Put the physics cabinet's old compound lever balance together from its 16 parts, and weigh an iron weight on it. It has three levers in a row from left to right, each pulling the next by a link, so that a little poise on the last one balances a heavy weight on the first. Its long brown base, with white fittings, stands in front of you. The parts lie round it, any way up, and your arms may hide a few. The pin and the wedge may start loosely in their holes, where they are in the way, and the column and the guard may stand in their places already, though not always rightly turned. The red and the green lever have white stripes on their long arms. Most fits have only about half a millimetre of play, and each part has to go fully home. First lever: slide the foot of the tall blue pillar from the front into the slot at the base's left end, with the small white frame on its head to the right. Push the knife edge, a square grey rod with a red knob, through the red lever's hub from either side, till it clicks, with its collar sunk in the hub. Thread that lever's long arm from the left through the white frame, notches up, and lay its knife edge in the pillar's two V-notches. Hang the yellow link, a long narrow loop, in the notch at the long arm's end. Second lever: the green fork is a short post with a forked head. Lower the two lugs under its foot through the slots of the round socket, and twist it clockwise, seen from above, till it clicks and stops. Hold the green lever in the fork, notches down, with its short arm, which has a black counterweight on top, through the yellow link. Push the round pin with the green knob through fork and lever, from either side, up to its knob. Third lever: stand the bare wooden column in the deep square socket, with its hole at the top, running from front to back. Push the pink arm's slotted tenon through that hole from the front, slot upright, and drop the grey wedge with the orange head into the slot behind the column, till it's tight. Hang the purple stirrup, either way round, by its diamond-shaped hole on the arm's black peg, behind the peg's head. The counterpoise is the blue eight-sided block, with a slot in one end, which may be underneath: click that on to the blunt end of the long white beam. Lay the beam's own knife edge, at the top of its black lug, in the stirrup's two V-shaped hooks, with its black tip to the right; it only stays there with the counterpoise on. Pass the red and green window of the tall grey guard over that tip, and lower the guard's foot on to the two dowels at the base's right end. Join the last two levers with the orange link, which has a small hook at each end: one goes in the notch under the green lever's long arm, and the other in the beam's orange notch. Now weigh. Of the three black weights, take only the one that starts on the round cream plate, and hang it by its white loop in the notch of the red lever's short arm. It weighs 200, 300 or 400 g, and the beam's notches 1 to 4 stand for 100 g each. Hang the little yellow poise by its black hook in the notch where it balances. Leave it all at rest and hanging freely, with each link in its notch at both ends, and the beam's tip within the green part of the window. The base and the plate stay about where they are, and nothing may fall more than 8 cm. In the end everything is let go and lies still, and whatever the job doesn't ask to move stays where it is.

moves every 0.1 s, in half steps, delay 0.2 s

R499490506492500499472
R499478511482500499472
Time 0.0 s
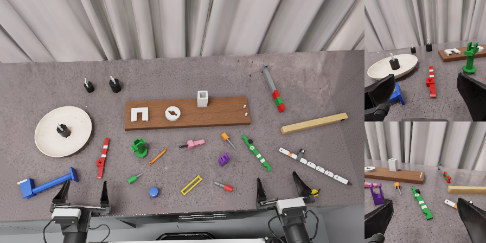C563 R572687302486514598599494515100 L432689296500511599599512498100

R496462527472502500484
R494444538466502499500
R492442555462502497500
R489448567458502498500
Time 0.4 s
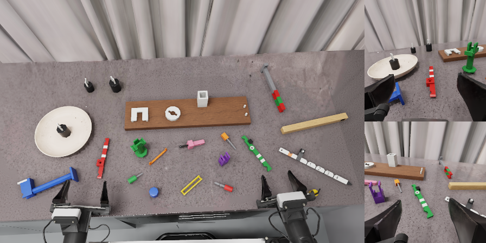C563 R571686304486526596599496516072 L432689296500511599599512498100

R488460578458502498500
R489470586458502498500
R491480563472502500500
R467482549483494501500
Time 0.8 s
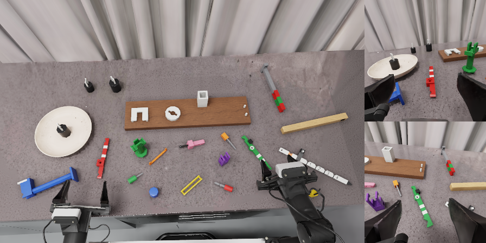C563 R570679314488548587599498515072 L432689296500511599599512498100

R447482539488486502500
R445478533493484501500
R439476533494484499500
R432480533493482498500
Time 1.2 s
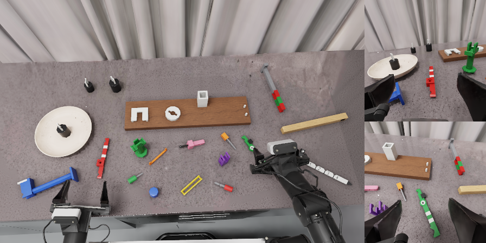C563 R564679322483559579598501520072 L432689296500511599599512498100

R422478534493482501500
R446478525497488500500
R445480521499488498500
R437482520498486497500
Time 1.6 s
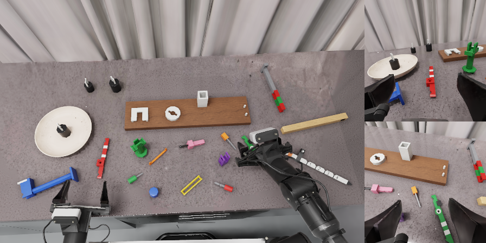C563 R552679327475564573595503530072 L432689296500511599599512498100

R422482524496484498500
R444482516499488498500
R443482512500488497500
R436482510500488497500
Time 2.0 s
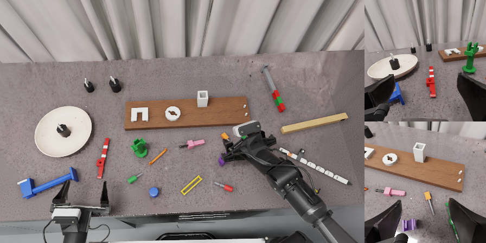C563 R541679330470567568593505537072 L432689296500511599599512498100

R422482511500486497500
R445480508502490499500
R445482505502490499500
R438482503502490496500
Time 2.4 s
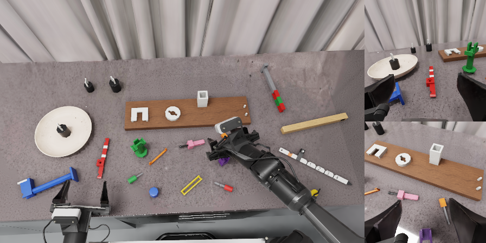C563 R529681332465569563590505543072 L432689296500511599599512498100

R424482501502488496500
R447480501503492498500
R449480497504492499500
R443480492504490499500
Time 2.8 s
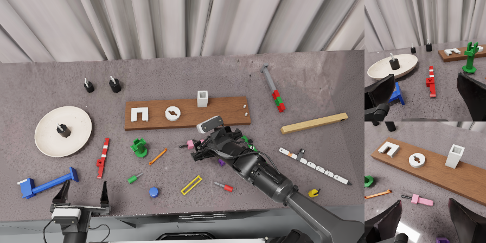C563 R517683332462571559587506549072 L432689296500511599599512498100

R429480490504488499500
R448476493506492498500
R451476490506492498500
R446478487506490498500
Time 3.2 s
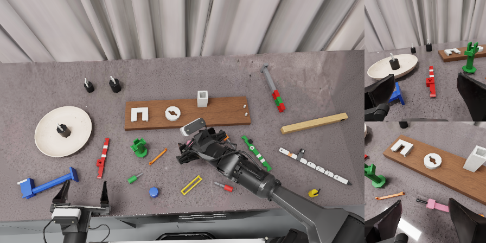C563 R505685330459573555584506554072 L432689296500511599599512498100

R434480484506490498500
R453474489507492499500
R453470486507494499500
R448468485508494501500
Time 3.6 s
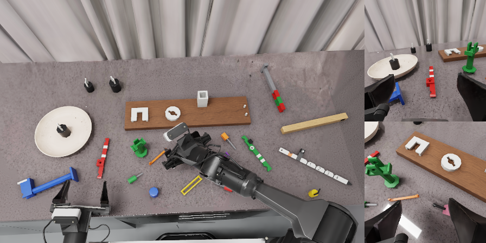C563 R494689327457574551580506559072 L432689296500511599599512498100

R441468483508494501500
R440464489508496501500
R452458497508498501500
R461454503510500503500
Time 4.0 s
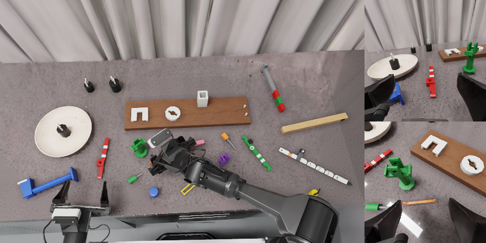C563 R483692324455575548578506563072 L432689296500511599599512498100

R475450504510502503500
R483448508511502501500
R489444509511502501500
R492442509511502501500
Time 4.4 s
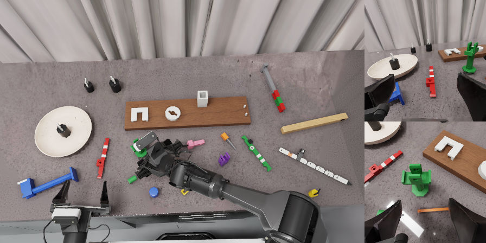C563 R474693322455576547577506564072 L432689296500511599599512498100

R495442509510502503500
R497442510510502503500
R497440510511502504500
R498440507511502504500
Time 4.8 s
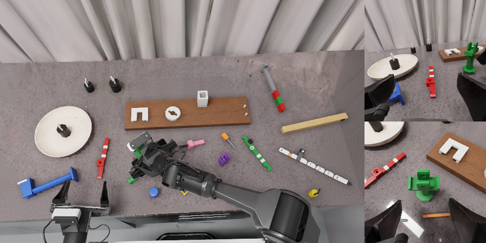C563 R471694323455576547577505564072 L432689296500511599599512498100

R502440506511504504500
R509438508511504504500
R515438509511504504500
R516436510511502504500
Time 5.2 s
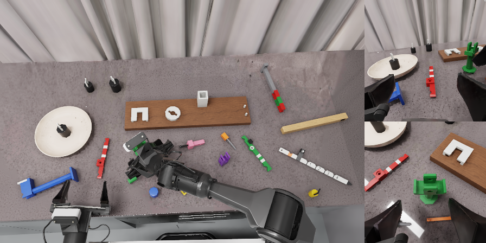C563 R468694322455576547577506564072 L432689296500511599599512498100

R517436512512502503500
R516436510512502503500
R513442507510502503500
R509456505507500502500
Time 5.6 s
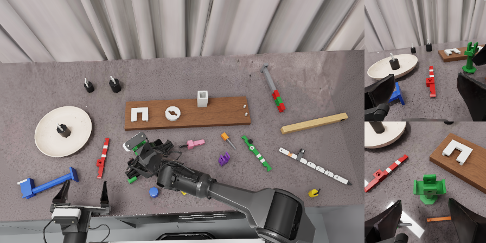C563 R468693323455575548577505564072 L432689296500511599599512498100

R505478503
R503494500
hold
hold
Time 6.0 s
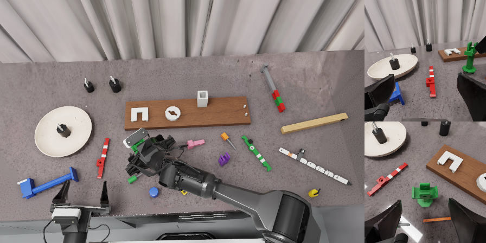C563 R469686324455573551577503564072 L432689296500511599599512498100

hold
R493512511
R486520518500502503500
R479526522
R482524519
R485520520
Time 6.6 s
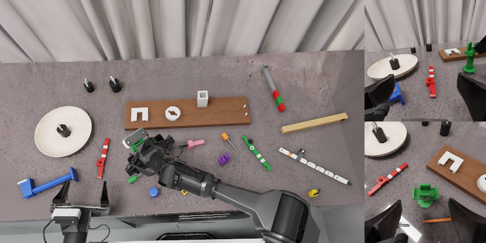C563 R469687324455573551577503564072 L432689296500511599599512498100

R486516521
R486514521
R488516520501500504500
R486516518
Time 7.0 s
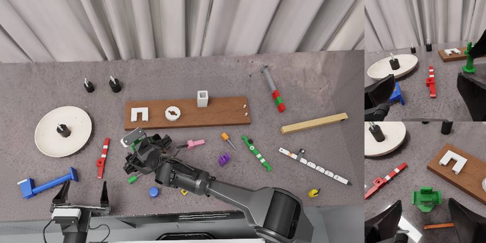C563 R467690326455573551577503564072 L432689296500511599599512498100

R486514518
R490512516
R493508513
R493502511
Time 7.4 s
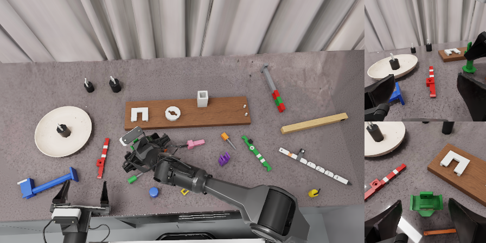C563 R465693328454573551577503564072 L432689296500511599599512498100

R495500509
R496500508
R496502508
R497502505
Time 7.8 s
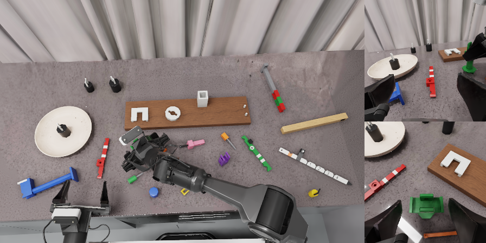C563 R465693328454573551577503564072 L432689296500511599599512498100

R498502504
hold
hold
hold
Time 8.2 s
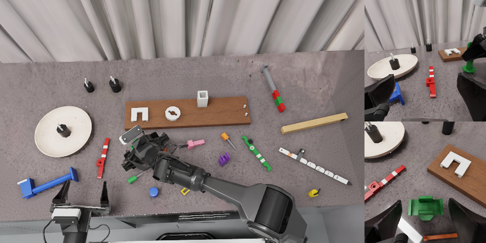C563 R464693329454572551577504564072 L432689296500511599599512498100

R500500500500500500460
R500500500500500500460
R500500500500500500460
R500500500500500500460
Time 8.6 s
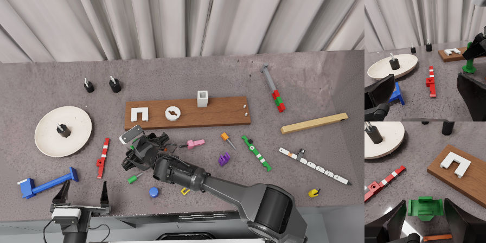C563 R464693329454572551577504564053 L432689296500511599599512498100

R500500500500500500460
R500500500500500500460
hold
hold
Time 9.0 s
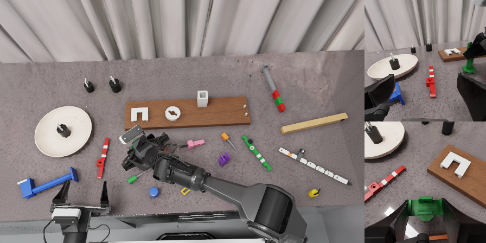C563 R464693329454572551577504564048 L432689296500511599599512498100

R500484500
R502470499
R503458498
R505454493
R505464493
R504474492
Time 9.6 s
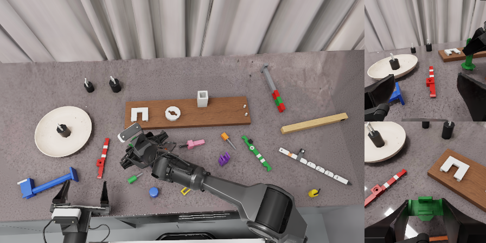C563 R464690330453572552577504564048 L432689296500511599599512498100

R504484492
R504490492
R504490492
R504488492
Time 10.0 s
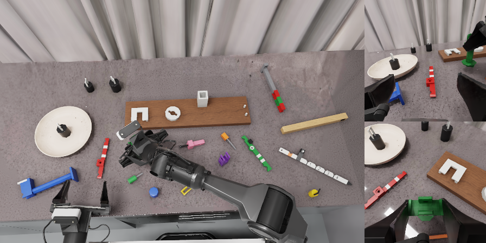C563 R464687330454572552577504564048 L432689296500511599599512498100

R502490493
R501494494
R499498496
hold
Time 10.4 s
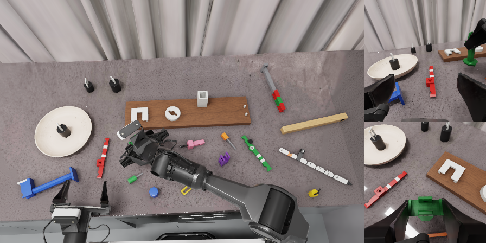C563 R464686330454572551577504563048 L432689296500511599599512498100

hold
R506492518500494497490 L499488506492500499490
R516484536501488494490 L500476510483498498490
R528480557503480490490 L500460523475498497494
R541482575501478489490 L502436534472498497500
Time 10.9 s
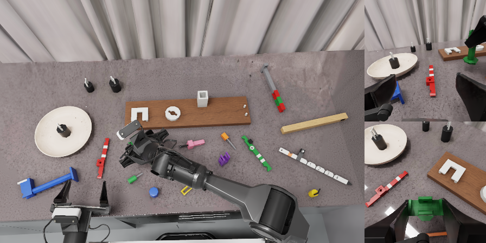C563 R464685330453573550576504565048 L432690296500515599599512498093

R536490561501482492490 L502440532479498496500
R534496559502480493490 L502444542476498496500
R534500562501480494490 L504448553472498497500
R527502553502484496490 L502454547478498497500
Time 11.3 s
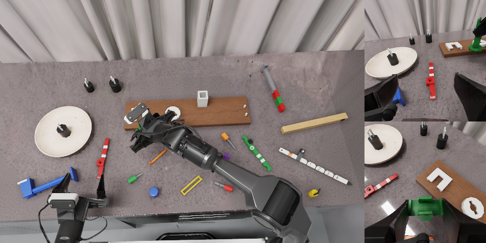C563 R470680340451574546568499573048 L432685300500531595599510497090

R533502555502484499490 L505458557476498496500
R536500558501482502490 L505464567473498496500
R529502549500484503490 L506466559479498496500
R534502552501486504490 L510454558486504501500
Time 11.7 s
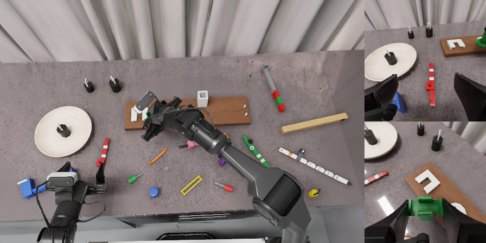C563 R476679349449575542560495580048 L432682308499547588600507497090

R539502553501484507490 L516444559487510506500
R532502544501488507490 L514448547492510506500
R527506537497490510490 L521446552492514506500
R521508529495492509490 L526448561489516506500
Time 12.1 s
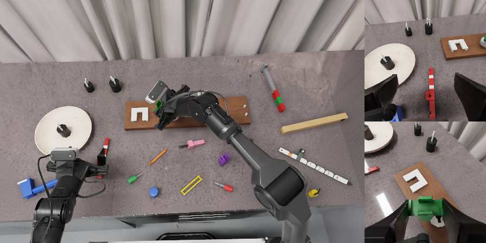C563 R483679357446574539551493585048 L433678318500558581600508495090

R521510527493492511490 L529444566488518507500
R519516521489496512490 L535446569489520509500
R514522512484498512490 L539452571488522507500
R509524505483500514490 L537452570489522506500
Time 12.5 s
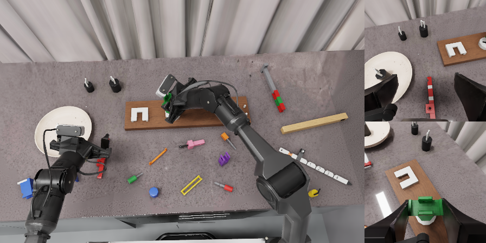C563 R488680363443573536547493588048 L436674328503566575598511487090

R500520500484500512490 L541458567489524506500
R496516498486502511490 L545462566489526506500
R493512495487502510490 L547462562489524506500
R492510493489502509490 L550468560489526506500
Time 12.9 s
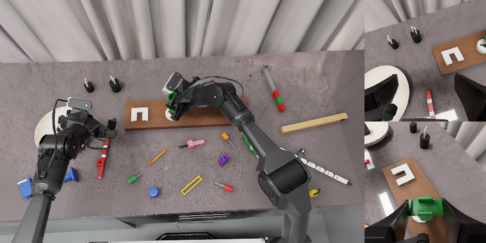C563 R491681365441573534546497589048 L440673341508574567596513475090

R492510493489502509490 L552470559490528503500
R492510493489502509490 L551470551492528503500
R493508495491502507490 L551472541494526502500
R498506497494500505490 L548470531496524501500
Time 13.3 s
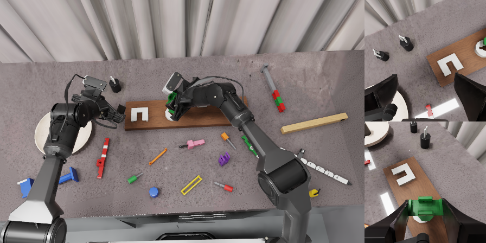C563 R490682364440573533546499589048 L446675354513581558591514461090

L543464522497522500500
L538458513499520498500
L532452502503516498500
L531448494505514496500
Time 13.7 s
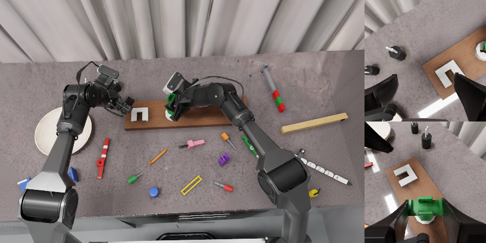C563 R490683364438572531547503588048 L451680363517585550586512450090

L528444490505512496500
L528442490505512496500
L527442489505512496500
L526442487505512496500
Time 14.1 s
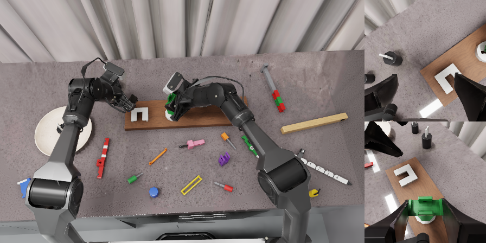C563 R490683364438572531547503588048 L453683367518586547583512446090

L527440486506512495500
L526438484506510495500
L524434481506508495500
L520430477508506494500
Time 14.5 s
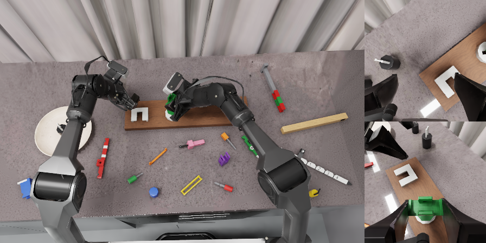C563 R490683364438572530547503588048 L454685369520588544581511443090

L519428475508506494500
L517428474509506495500
L516428475509504495500
L513432477509504495500
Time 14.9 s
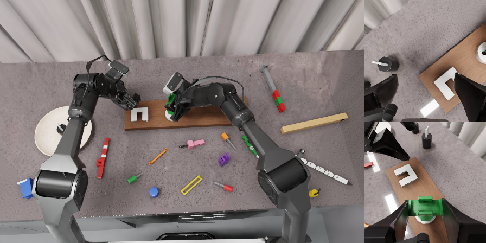C563 R490683364438572530547503588048 L455685369520588543581510442090

L510446484509502495500
L505468491505502496500
L502490496
hold
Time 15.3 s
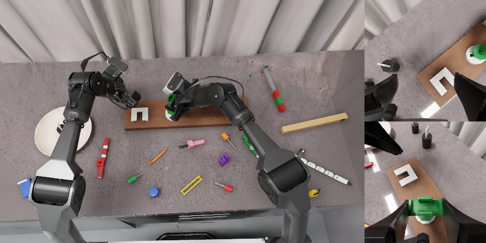C563 R490683364438572530547503588048 L457677366523586546580511441090

L498504501
L497504502
L497502502
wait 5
R498506501
R498512501497500500490
R498514501
R498510501
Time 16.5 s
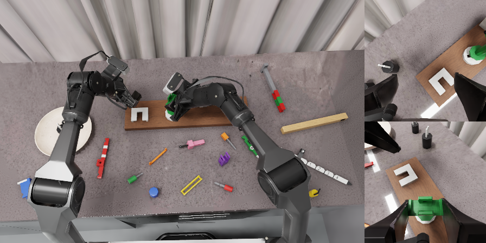C563 R490683364438572530547503588048 L458676366524585546579511440090

R500504500
hold
hold
hold
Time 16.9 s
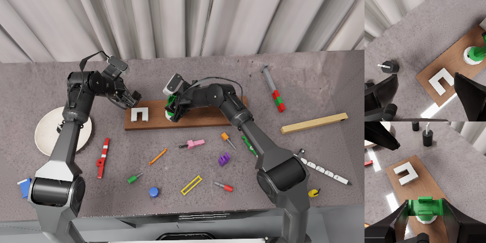C563 R490685364438573529546504588048 L458676366524585546579510440090

hold
hold
R500496503
R500496503
R500494503
R500496503
R500496503
R500496503
R500496503
R500496503
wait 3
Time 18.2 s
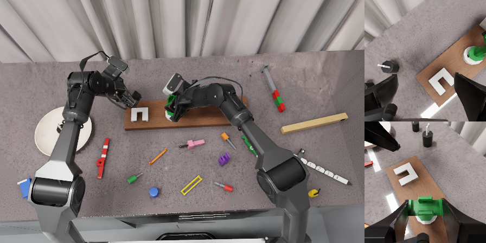C563 R490685364438573529546504589048 L458676366524586546579510440090

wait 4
R502504499
R500506500
R500510500
R500512500
R502512499
R500510500
R500508500
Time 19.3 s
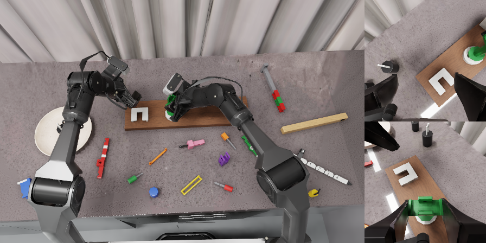C563 R490685364438573529547504588048 L458676366524586546579510440090

R500504500
R498504501
hold
hold
R500508500
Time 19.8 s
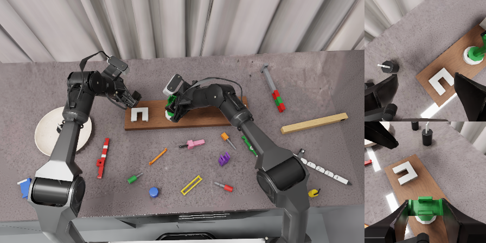C563 R490686364438573529547504588048 L458676366524586546579510440090

R500514500
R500512500
R500512500
R500510500
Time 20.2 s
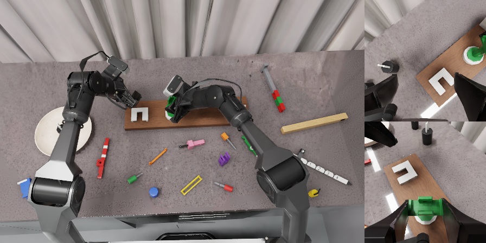C563 R490687364438573529547504588048 L458676366524586546579510440090

R502510499499500498490
R502514499
R500512497
R500512497
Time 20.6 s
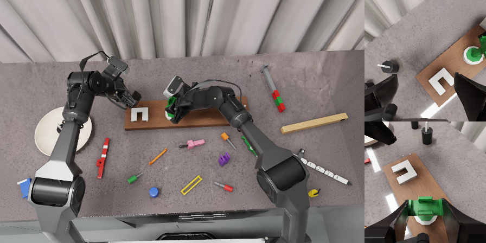C563 R490688364438572530547504588048 L458676366524586546579510440090

R500512497
R500512497
R500512497
R500512497
R500510497
R500510497
R502510499
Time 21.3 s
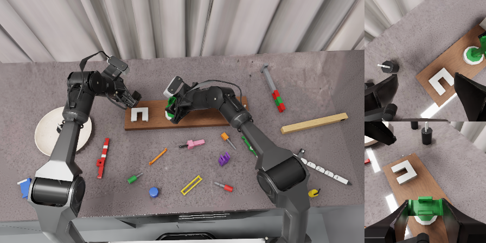C563 R490688364438572530547504588048 L458676366524586546579510440090

R502510499
R500508497
R500508497
R502508499
R502508499
R502506499
R502506499
R500506497
R502506499
R502506499
R500506497
R499506498
R500504500
R502504499
R502504499
R500504500
R500504500
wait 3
R498496501498514501490
R497490502501528504490
R498488504501540504490
R502490506501544504490
R502490506501546504490
R502490506502546506490
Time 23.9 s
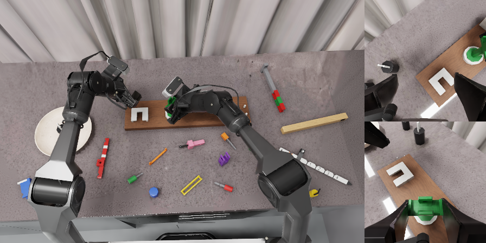C563 R490688364442572538558504581048 L458676366524586546579510440090

R502490506502546506490
R502490506502544506490
R502490506501544504490
R502490506501544504490
